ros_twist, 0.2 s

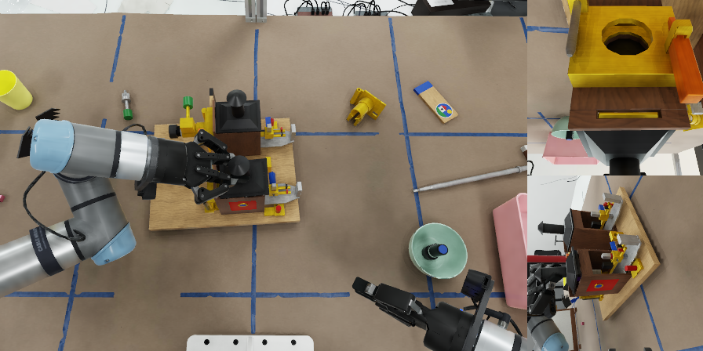R 208 -195 175, 47 77 -43, -22 -36 -90, 27. L 414 19 202, 6 -87 -49, 100 6 1, 27. Camera 187 -18 796, 35 -1 -94, 0 -100 1

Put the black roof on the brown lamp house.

right_twist: {linear: {x: 0.000, y: 0.000, z: 0.000}, angular: {x: 0.00, y: 0.00, z: 0.00}}
right_gripper: {position: 0.027}
left_twist: {linear: {x: -0.003, y: 0.001, z: -0.001}, angular: {x: 0.00, y: 0.00, z: 0.00}}
left_gripper: {position: 0.000}
